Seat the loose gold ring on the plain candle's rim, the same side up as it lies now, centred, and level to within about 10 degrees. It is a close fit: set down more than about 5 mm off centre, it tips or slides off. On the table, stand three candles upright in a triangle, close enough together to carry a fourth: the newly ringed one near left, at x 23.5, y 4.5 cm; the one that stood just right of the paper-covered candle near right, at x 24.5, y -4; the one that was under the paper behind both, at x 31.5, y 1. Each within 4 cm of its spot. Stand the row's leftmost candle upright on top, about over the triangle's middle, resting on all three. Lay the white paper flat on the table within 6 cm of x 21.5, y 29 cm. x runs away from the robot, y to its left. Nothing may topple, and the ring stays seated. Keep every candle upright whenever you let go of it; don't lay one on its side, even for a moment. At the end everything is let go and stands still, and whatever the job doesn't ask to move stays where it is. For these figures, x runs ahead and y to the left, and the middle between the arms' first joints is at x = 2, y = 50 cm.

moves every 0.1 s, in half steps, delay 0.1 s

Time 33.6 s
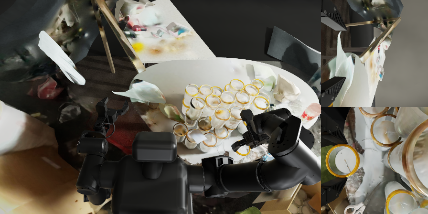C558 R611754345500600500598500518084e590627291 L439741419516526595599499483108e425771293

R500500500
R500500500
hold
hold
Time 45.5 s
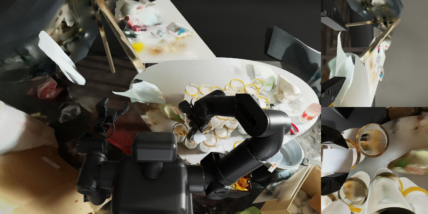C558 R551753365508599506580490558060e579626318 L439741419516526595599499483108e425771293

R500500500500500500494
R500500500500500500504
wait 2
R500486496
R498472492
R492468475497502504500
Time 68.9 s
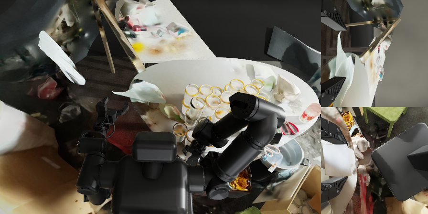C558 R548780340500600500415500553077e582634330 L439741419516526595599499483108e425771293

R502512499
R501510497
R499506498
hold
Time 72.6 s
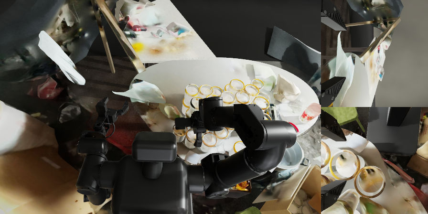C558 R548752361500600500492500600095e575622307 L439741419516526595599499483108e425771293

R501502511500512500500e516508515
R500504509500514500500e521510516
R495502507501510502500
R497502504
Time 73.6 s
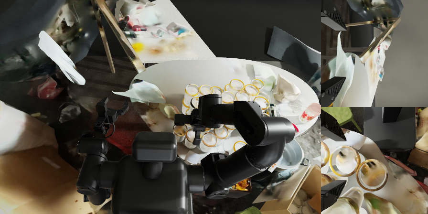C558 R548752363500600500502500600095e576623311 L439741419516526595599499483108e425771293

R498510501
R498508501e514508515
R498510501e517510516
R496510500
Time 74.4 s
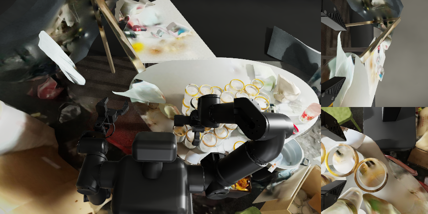C558 R548756364500600501503499600095e578625315 L439741419516526595599499483108e425771293

R499508498e511508510
R501508497e511508510
R499510498
R499506498
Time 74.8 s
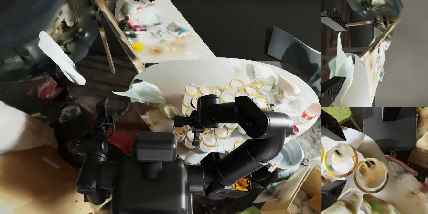C558 R548757364500600501503499600095e579626316 L439741419516526595599499483108e425771293

R499502498
hold
hold
R499500498500500500473
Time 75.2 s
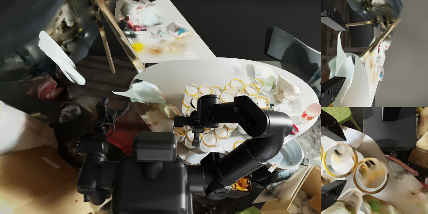C558 R548758364500600501503499600095e579626317 L439741419516526595599499483108e425771293

R499500498500500500473
R499500498500500500477
R500500500500500500486
R500500500500500500486
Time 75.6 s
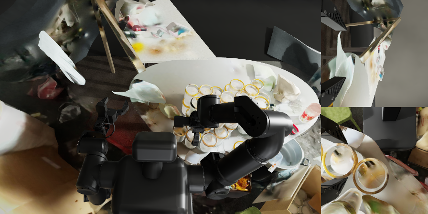C558 R548758363500600500503500600083e579626316 L439741419516526595599499483108e425771293

R500500500500500500486
R500478500
R500458500
R499426507503512501490
R497406508503524501490
R498394514506528499490
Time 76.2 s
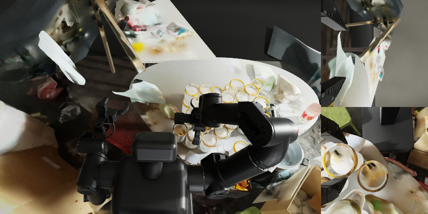C558 R548746361500600497512503599083e578623307 L439741419516526595599499483108e425771293

R501390515506528499490
R506398513506528499490
R510408511506528499490e493496448
R530438499504526498490e516506459
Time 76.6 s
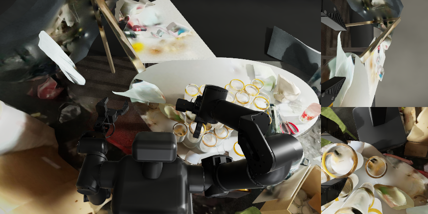C558 R549729362500600498530502595083e574620294 L439741419516526595599499483108e425771293

R544462490504524500490
R559484480503524501490
R565492478503524501490
R568496480501524502490
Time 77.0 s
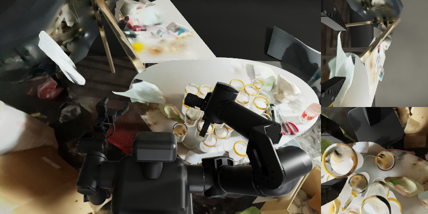C558 R560723358501600499548500588083e578622286 L439741419516526595599499483108e425771293

R567496483501524502490
R569496487503522501490
R570498488502522499490
R570498493500522500490
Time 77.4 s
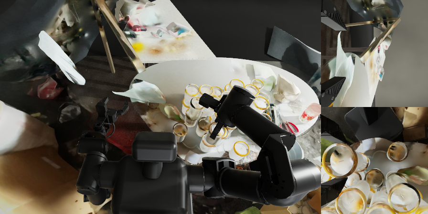C558 R574723355501600500561500579083e583625280 L439741419516526595599499483108e425771293

R569496496501522502490
R572496501503522501490
R572496503503520501490
R572496507503522501490
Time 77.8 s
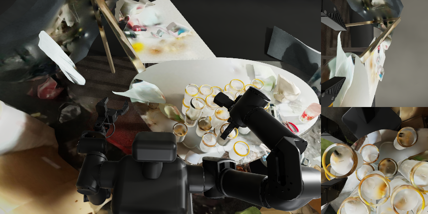C558 R586723354500600499570500571083e587627278 L439741419516526595599499483108e425771293

R571498510503522501490
R571498514500522500490
R570498517500524500490
R569498524500524500490
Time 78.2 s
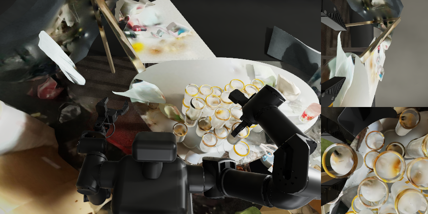C558 R600722356500600500580500559083e590629280 L439741419516526595599499483108e425771293

R568500531500524500490
R568502534500524500490
R565504533500524500490
R552522526500526500490
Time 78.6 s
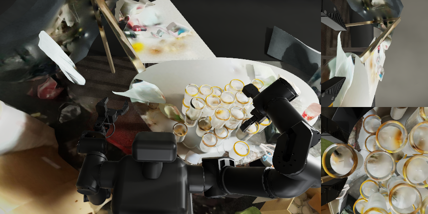C558 R613723362500600500589500545083e593629288 L439741419516526595599499483108e425771293

R541542520499526498490
R520560508498524501490
R508566503500522500490
R502570499500522500490
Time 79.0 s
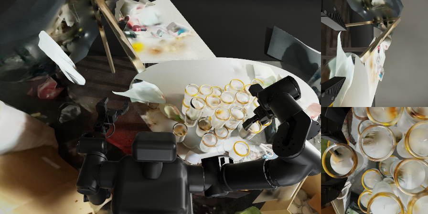C558 R620732366500600500596500529083e597632297 L439741419516526595599499483108e425771293

R502570499498522501490
R502568499498520501490
R504558498500518500490
R501536497500512500490
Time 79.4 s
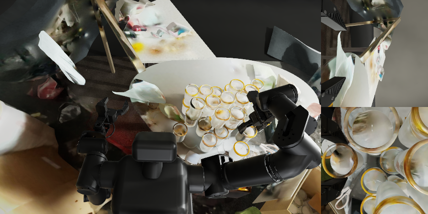C558 R620747366500600500599500513083e600635303 L439741419516526595599499483108e425771293

R501530497
R503530501
R499528498
R499522498
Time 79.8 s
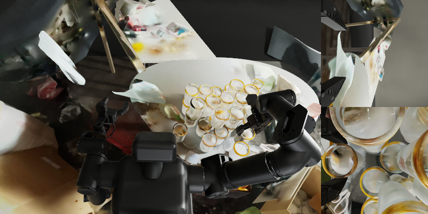C558 R620752366500600500599500511083e602637305 L439741419516526595599499483108e425771293

R500518500
R500516500
R500512500
R500506500
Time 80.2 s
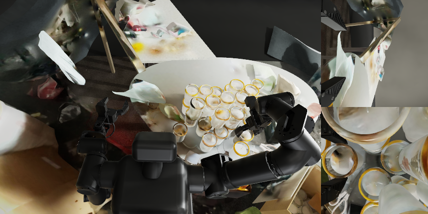C558 R620756365500600500599500511083e603638306 L439741419516526595599499483108e425771293

R501506502
R501508502
R501510502
R500510500
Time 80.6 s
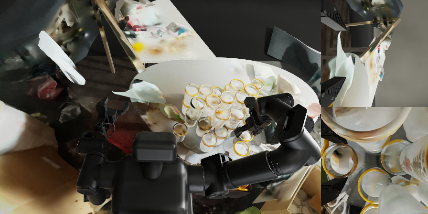C558 R620757366500600500599500511083e604639306 L439741419516526595599499483108e425771293

R500506500
hold
hold
hold
R502500499500500500514
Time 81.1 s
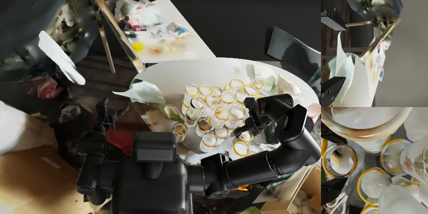C558 R620758366500600500599500511083e604639306 L439741419516526595599499483108e425771293

R502498499500500500511
R502498499500500500509
hold
R502480499
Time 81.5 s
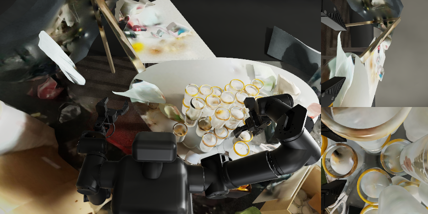C558 R620758366500600500599500511093e604639306 L439741419516526595599499483108e425771293

R502460499
R501460502502488499500
R498474501502476499500
R484486494500466500500
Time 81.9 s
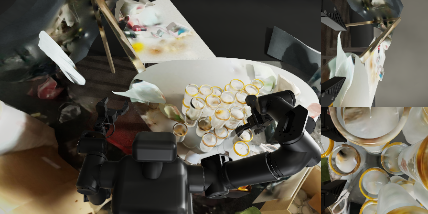C558 R620752365500600500599500516093e602637304 L439741419516526595599499483108e425771293

R475492490500462500500
R463494482501460502500
R456496477501460502500
R454498473501460502500
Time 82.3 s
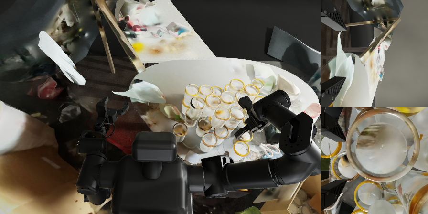C558 R615750363501600500591500542093e603637297 L439741419516526595599499483108e425771293

R453500472501460502500
R458498473500462500500
R462500476500462500500
R465500477500460500500
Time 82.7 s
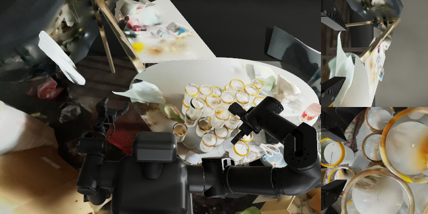C558 R606750357500600500572500569093e603637288 L439741419516526595599499483108e425771293

R464500475500460500500
R465500477500462500500
R465500477500462500500
R465500479500460500500
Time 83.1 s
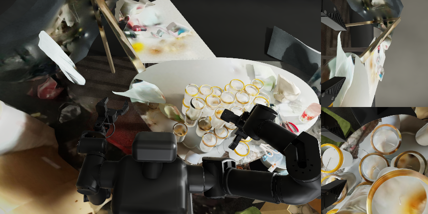C558 R600750353500600500553500585093e602637282 L439741419516526595599499483108e425771293

R464500482500460500500
R466502485500462500500
R467502487500462500500
R466502490500462500500
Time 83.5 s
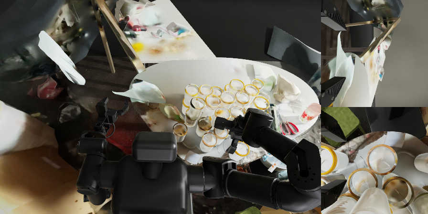C558 R593750351501600500526500597093e601638277 L439741419516526595599499483108e425771293

R467502491501462502500
R466502494499460503500
R467502496498460501500e501498506
R467504500500462500500e502498513
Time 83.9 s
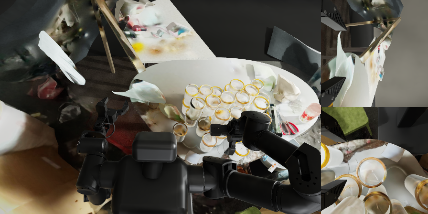C558 R585750350500600500494500600093e602639276 L439741419516526595599499483108e425771293

R470504501500462500500
R467504505498460501500
R467504509500460500500
R467504514500460500500
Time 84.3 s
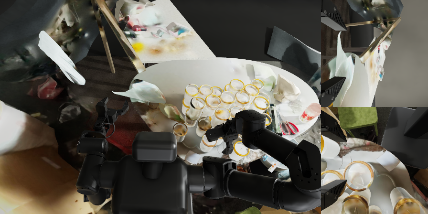C558 R580751350500600500470500595093e604640278 L439741419516526595599499483108e425771293

R467502514498460501500
R468502517500460500500
R473504518500464500500e514510538
R479504512498476501500e508504530
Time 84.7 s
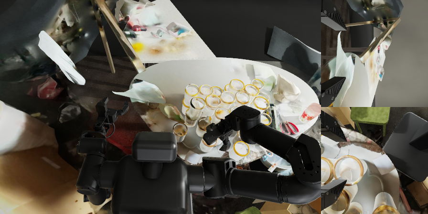C558 R574751354501600501444500583093e608643285 L439741419516526595599499483108e425771293

R486504511498482501500
R487502511500482500500
R486502509500484500500
R488502508500488500500
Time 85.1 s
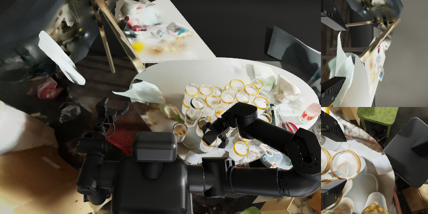C558 R571752356501600500434500575093e610644290 L439741419516526595599499483108e425771293

R493502503500492500500
R495502503500492500500
R494502505500490500500
R490502507500490500500
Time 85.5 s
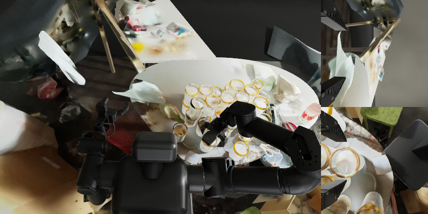C558 R570752357501600501428500570093e611645292 L439741419516526595599499483108e425771293

R490502507498490501500
R495500503498494501500
hold
hold
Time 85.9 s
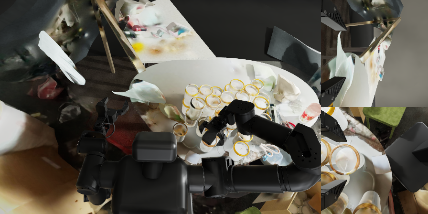C558 R569752358500600500425500567093e612646294 L439741419516526595599499483108e425771293

hold
R500504500
R502508499
R502512499
R504512498
R501512497
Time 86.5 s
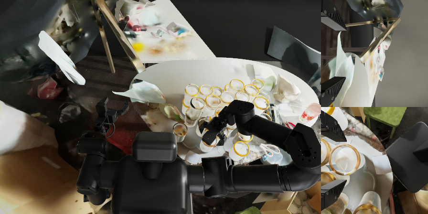C558 R569753358501600500425500566093e612647295 L439741419516526595599499483108e425771293

R499512498
R499514498
R501510497
R500510496
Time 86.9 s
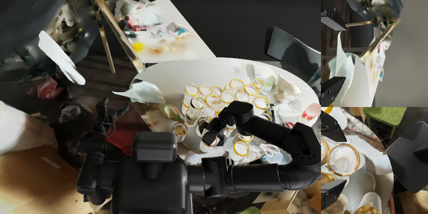C558 R570755359501600500425500567093e613647296 L439741419516526595599499483108e425771293

R499510498
R498510496
R499510498
R499512498
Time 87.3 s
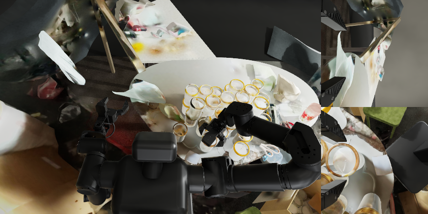C558 R570756358501600500425500566093e613648297 L439741419516526595599499483108e425771293

R499510498
R498506496
R498504496
hold
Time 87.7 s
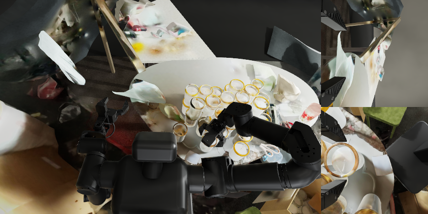C558 R570758358500600500425500566093e613648297 L439741419516526595599499483108e425771293

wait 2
R499502498500500500475
R500502500500500500475
R500500500500500500480
R500500500500500500489
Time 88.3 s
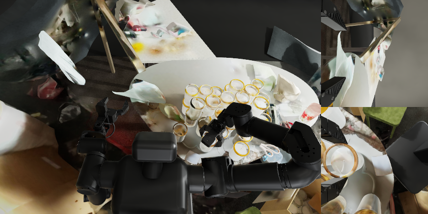C558 R569758358500600500425500566080e613648297 L439741419516526595599499483108e425771293

R500500500500500500489
R500500500500500500489
R500482500
R500462500
R505442502503508501490
R510432502504516500490
